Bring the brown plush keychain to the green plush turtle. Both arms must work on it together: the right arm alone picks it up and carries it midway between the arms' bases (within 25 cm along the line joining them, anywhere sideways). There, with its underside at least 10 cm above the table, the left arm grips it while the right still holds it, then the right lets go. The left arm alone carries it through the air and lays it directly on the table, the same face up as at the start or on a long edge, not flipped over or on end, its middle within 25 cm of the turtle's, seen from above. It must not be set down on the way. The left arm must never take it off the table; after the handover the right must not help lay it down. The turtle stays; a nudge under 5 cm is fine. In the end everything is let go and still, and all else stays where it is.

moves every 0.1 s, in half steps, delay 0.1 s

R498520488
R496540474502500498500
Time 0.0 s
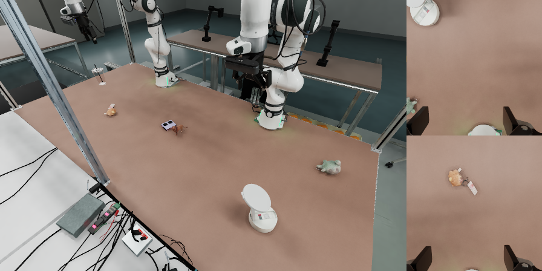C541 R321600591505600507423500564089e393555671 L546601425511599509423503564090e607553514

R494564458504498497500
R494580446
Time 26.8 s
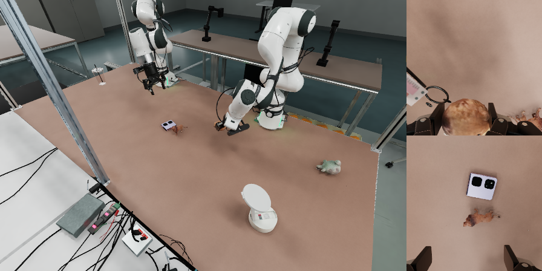C541 R432651519523595481563501578089e407561649 L527686475476585546411499455057e603553515

R501504506 L586500479496516499490
R501504506 L588500478496516501490
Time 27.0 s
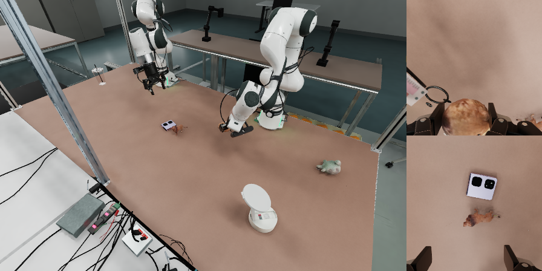C541 R432651519523595481563501578089e407561649 L533687472479585548409500459057e604553514

R501504506 L592500480496520501490
R501504506 L600500477496522501490
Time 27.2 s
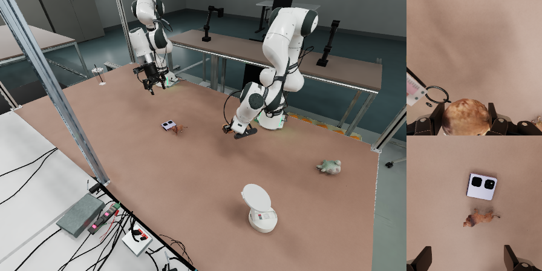C541 R432652519523595481563501578089e407561649 L539688470480585548407499463057e605553514

R501502504 L584498481496518499490
L584498481496518499490
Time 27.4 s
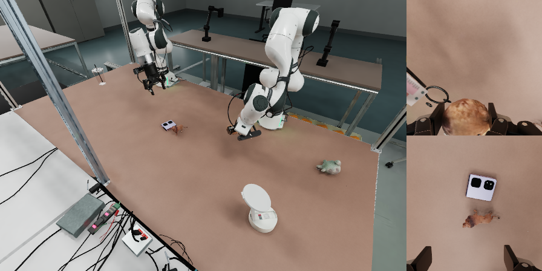C541 R432652520523596481563500578089e407561649 L545688468482585549405499468057e606553513

L588500480496520499490
L598502477496522501490
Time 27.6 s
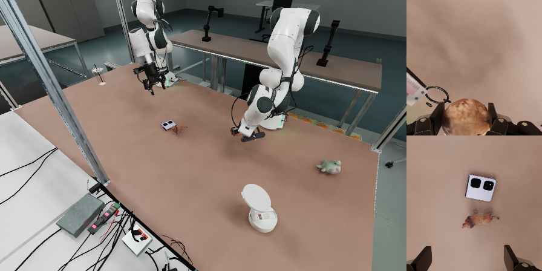C541 R432652520523596481563500578089e407561650 L550689466485585550404499472057e606553512

L582500481498518500490
L584502479498518500490
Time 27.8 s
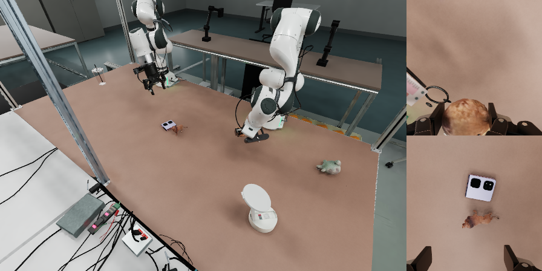C541 R432652520523596481563500578089e407561650 L556689464487586550403499476057e607553512

L586504479498520498490
L593506474498522498490
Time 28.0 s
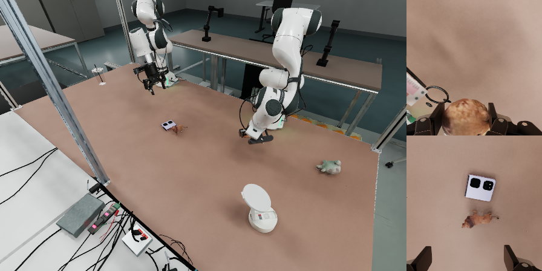C541 R432652520523596481563500578089e407561650 L562689462489586551402499480057e608553512

L578506478498518498490
L579508476498518498490
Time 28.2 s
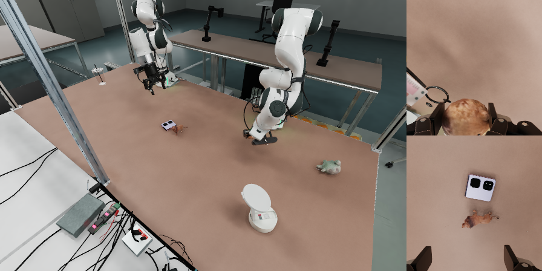C541 R432652520523596481563500578089e406561650 L568690460491586551401499485057e609553511

L583510473500520498490
L592512470500524498490
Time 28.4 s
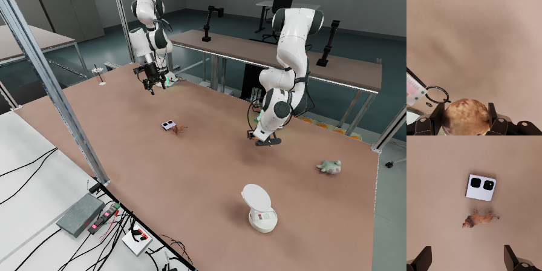C541 R432652520523596481563501578089e406561650 L573690458493586550401499489057e609553511

L575510474500520498490
L576510470500520498490
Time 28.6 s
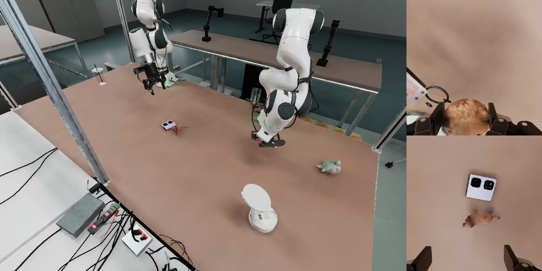C541 R432652520523595481563501578089e406561650 L580691456496586550400499494057e610553510

L580510467502522498490
L590510464502524498490
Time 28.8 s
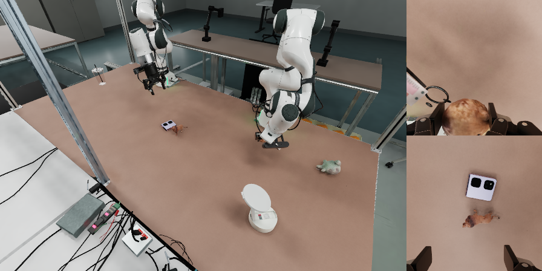C541 R432652520523595481563501578089e406561650 L585691454498586550400498498057e610553509

L574508468502518498490
L578510468502518498490
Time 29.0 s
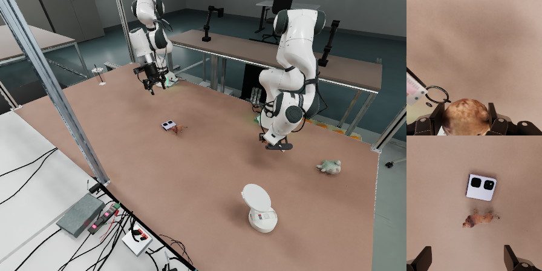C541 R432652520523595481563501578089e406561650 L591692452500586550400499503057e610554507

L582510467500520498490
L592510464500524498490
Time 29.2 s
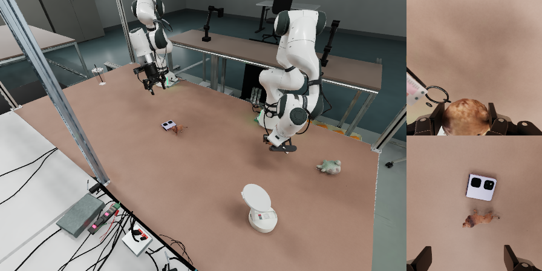C541 R432652520523595481563501578089e406561650 L596693450502586551400499507057e611554506

L574508468500520498490
L578510466500520498490
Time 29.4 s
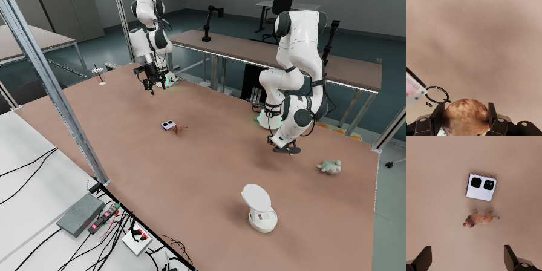C541 R432652520523595481563501578089e406561650 L602693448505586550401498512057e611554504

L582510465500522498490
L591512462500524498490
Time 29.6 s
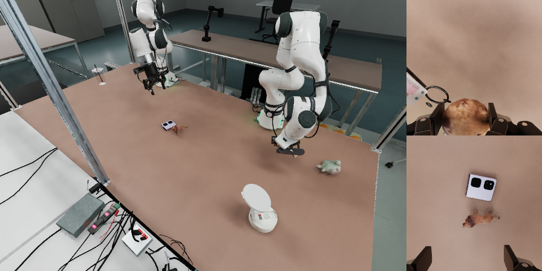C541 R432652520523595481563501578089e406561650 L607693446507586550401498516057e611555503

L576512466500520498490
L575518464500520498490
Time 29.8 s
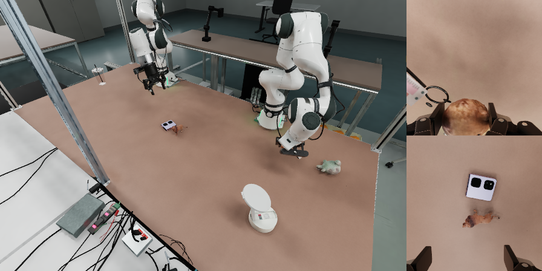C541 R432652520523595481563501578089e406561650 L613694444509586550402498521057e612555501

L579526461500524498490
L588532456498528498490
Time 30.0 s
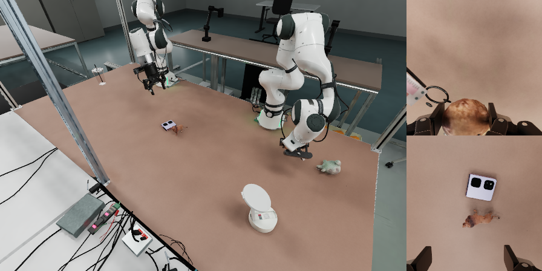C541 R432652520523595481563501578089e406561650 L618695442511586550403498525057e612556499

L571528465498522498490
L554550471498514498490
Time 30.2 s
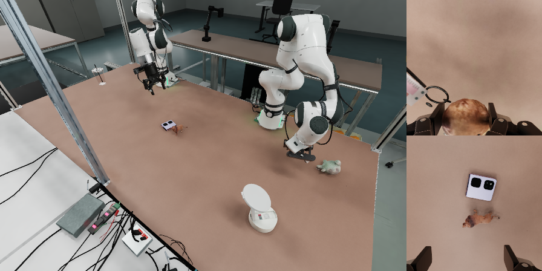C541 R432652520523595481563501578089e406561650 L624696440514586550405498530057e612557497

L537568478497510496490
L529580481497508496490
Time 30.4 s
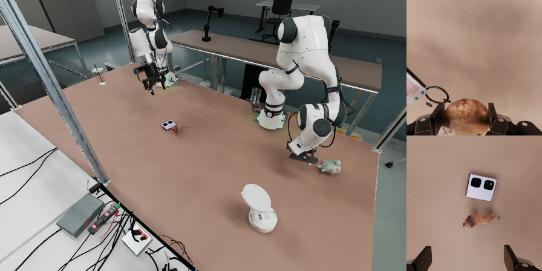C541 R432652520523595481563501578089e406561650 L627699438514586549405497532057e612558494

L526574484497508496490
L520566487500506498490
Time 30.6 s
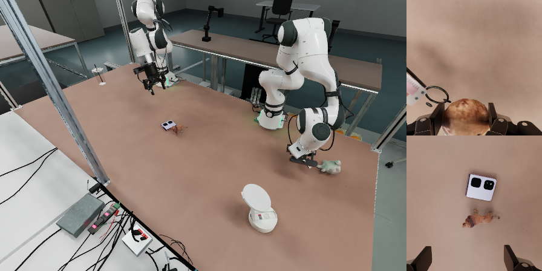C541 R432652520523595481563501578089e406561650 L628705438515586549406498533057e611560490

L516554487498506498490
L512544488
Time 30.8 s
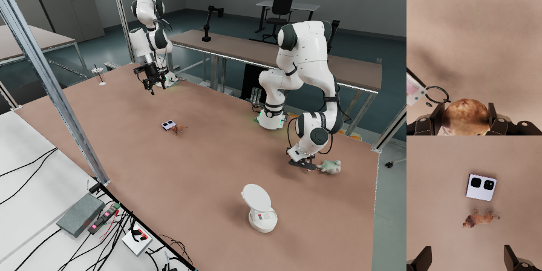C541 R432652520523595481563501578089e406561650 L629709437516585549406498534057e610562486

L508536489
L506528489
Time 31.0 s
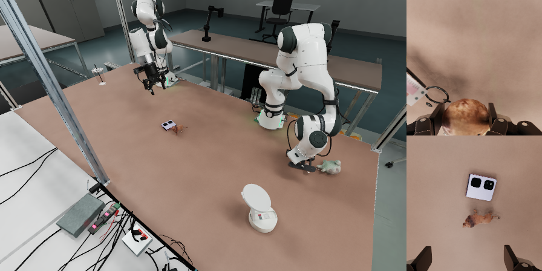C541 R432652520523595481563501578089e406561650 L630713437517585549406499534057e610564484

L504524489
L502524490
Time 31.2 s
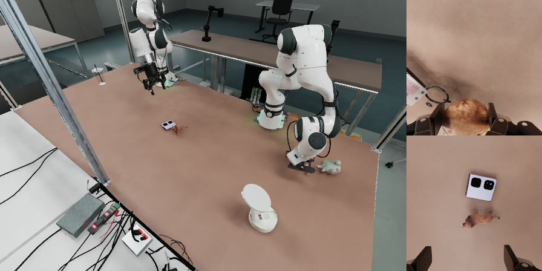C541 R432652520523595481563501578089e406561650 L630714437517585549406499534057e610564482

L503524491
L501526492
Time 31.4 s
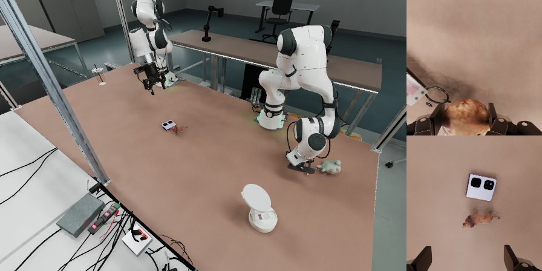C541 R432652520523595481563501578089e406561650 L631716437517585549406499534057e609565481

L501524492
L501518492
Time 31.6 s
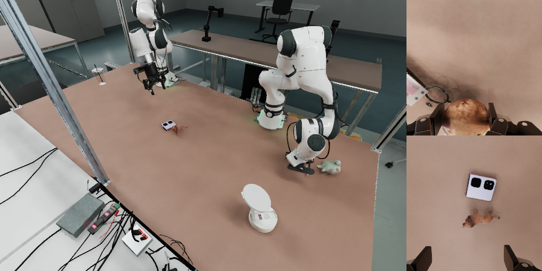C541 R432652520523595481563501578089e406561650 L631717437518585549406500535057e609566480

L499512492
L499508492
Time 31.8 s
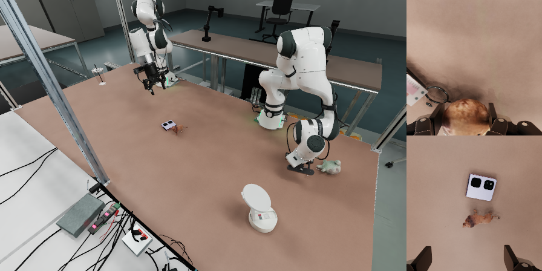C541 R432652520523595481563501578089e406561650 L631718437518585549406500535057e609566480

L499506492
L499506492
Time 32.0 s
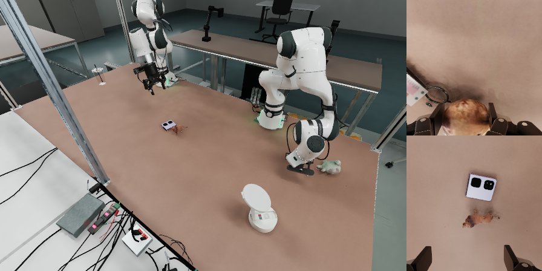C541 R432652520523595481563501578089e406561650 L631718437518585549406500535057e609566479

L499506492
L497506494
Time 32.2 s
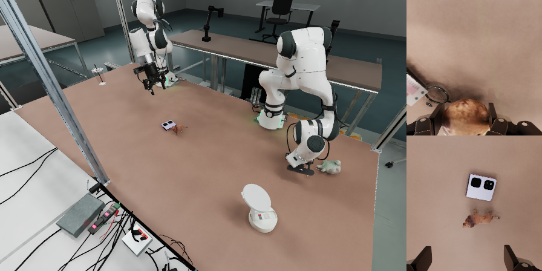C541 R432652520523595481563501578089e406561650 L631718436518586549406500535057e609566479

L498504498
hold
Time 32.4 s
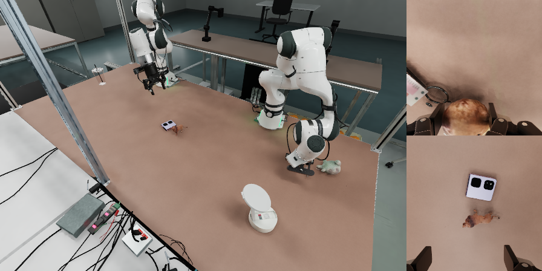C541 R432652520523595481563501578089e406561650 L631719436518586548407500536057e609566479

hold
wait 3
L498502502500500500533
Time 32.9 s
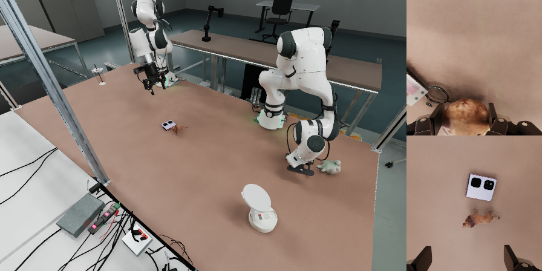C541 R432652520523595481563501578089e406561650 L631719436518586548407499536057e609566479

L498502502500500500533
L498502502500500500533
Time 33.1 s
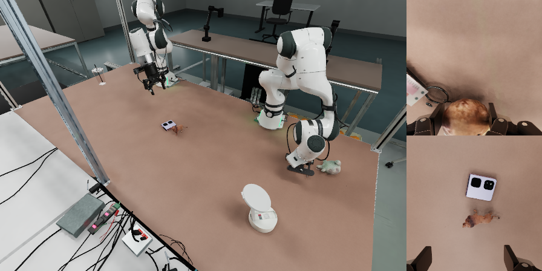C541 R432652520523595481563501578089e406561650 L631719436518586548407499536060e609566479

L498502502500500500526
L500502502500500500514
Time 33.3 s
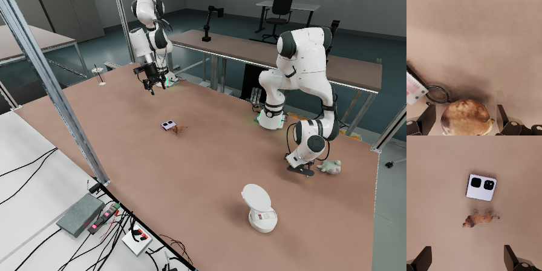C541 R432652520523595481563501578089e406561650 L631719436517586548407499535082e609567479

hold
hold
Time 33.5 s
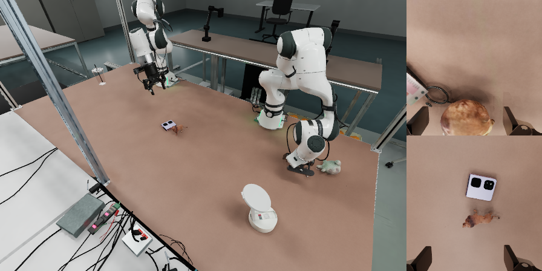C541 R432652520523595481563501578089e406561650 L631719436517586548406499535090e609567479

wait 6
L496480490
L493462481
L486428464
L478396451
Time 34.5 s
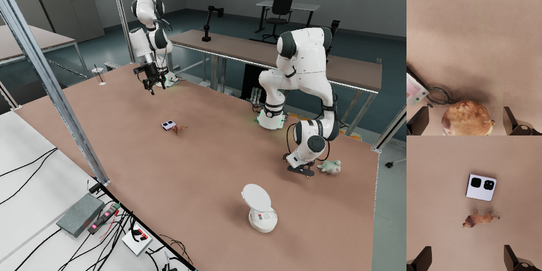C541 R432652520523595481563501578089e406561650 L631718435517586547406499535090e609566479

L473376443
L471370442
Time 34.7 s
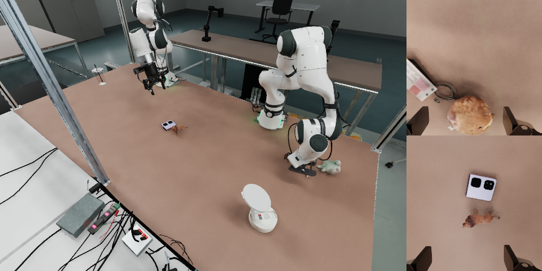C541 R432652520523595481563501578089e406561650 L630713431517586547406499535090e609565481

L475390455
L479414467
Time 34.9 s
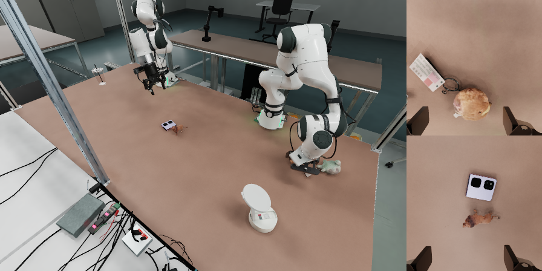C541 R432652520523595481563501578089e406561650 L628704426517587547407499536090e609563484

L485446484
L491468495
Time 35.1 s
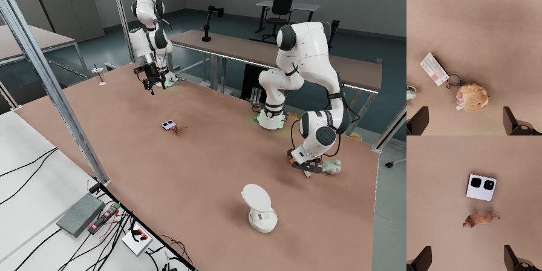C541 R432652520523595481563501578089e406561650 L627698423517587546407499536090e610562486

L494480501
L494484503
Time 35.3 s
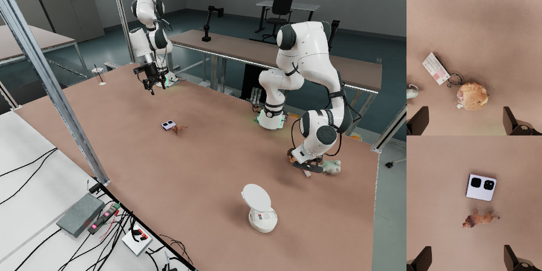C541 R432652520523595481563501578089e406561650 L627697423517587546407499536090e610562486

L494484503
L494484503
L494484503
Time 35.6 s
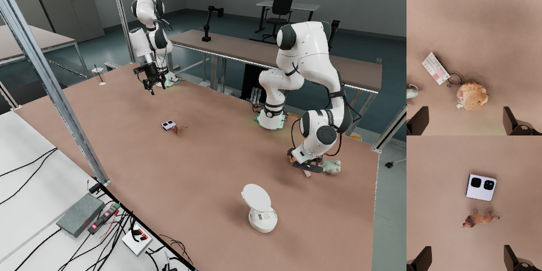C541 R432652520523595481563501578089e406561650 L627697423517587547407499536090e610562486

L494486501
L496488499
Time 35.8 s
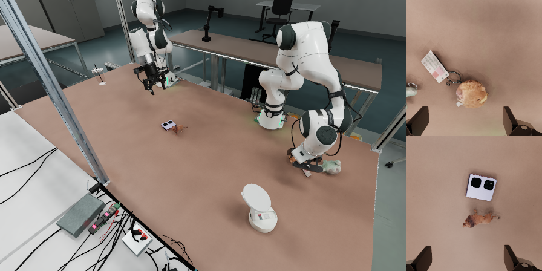C541 R432652520523595481563501578089e406561650 L626696423517586547407499536090e610562486

L498492498
L498496500
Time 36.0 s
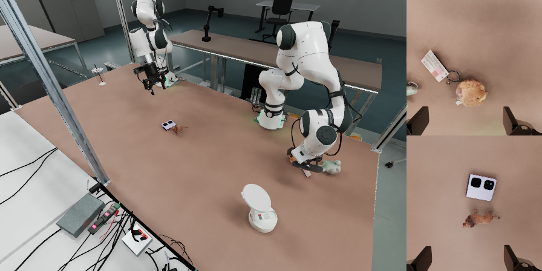C541 R432652520523595481563501578089e406561650 L626696423517586548407499536090e609562486

hold
hold
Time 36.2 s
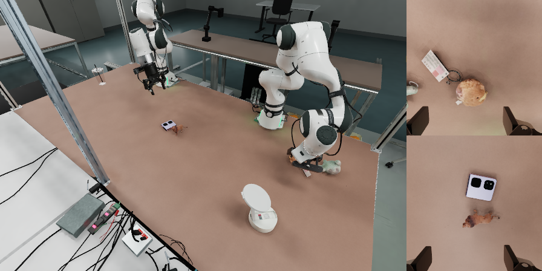C541 R432652520523595481563501578089e406561650 L626695423517586548407499536090e609562486

hold
hold
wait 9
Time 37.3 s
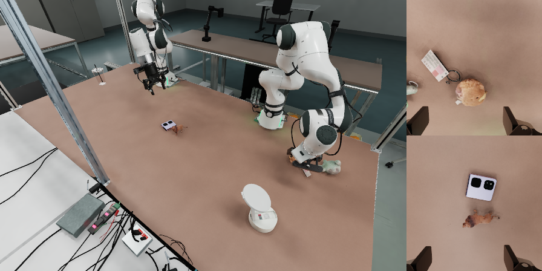C541 R432652520523595481563501578089e406561650 L626695423517586548407499536090e609562486

done
